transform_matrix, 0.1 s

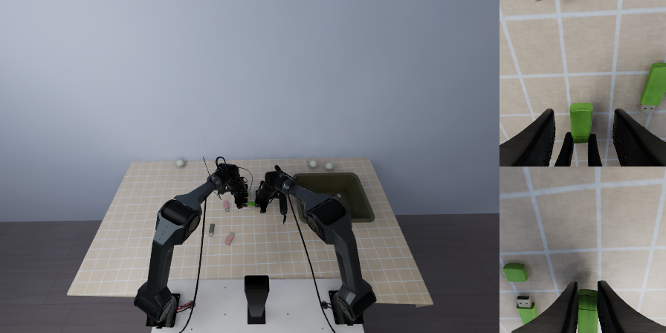R 383 -25 27, 5 28 -96, -100 4 -5, 16. L 389 34 48, -1 -25 -97, 100 -2 -1, 41. Camera -70 9 866, 62 0 -78, -1 -100 -1
right matrix: -0.021 -0.998 0.054 0.383 -0.959 0.035 0.281 -0.025 -0.283 -0.045 -0.958 0.027; gripper: 0.016
left matrix: 0.022 1.000 -0.011 0.389 0.968 -0.024 -0.249 0.034 -0.249 -0.005 -0.968 0.048; gripper: 0.041

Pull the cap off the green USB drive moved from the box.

right matrix: -0.026 -0.997 0.066 0.386 -0.956 0.044 0.291 -0.020 -0.293 -0.055 -0.954 0.032; gripper: 0.000
left matrix: 0.026 1.000 -0.007 0.388 0.966 -0.027 -0.256 0.029 -0.256 0.000 -0.967 0.037; gripper: 0.042
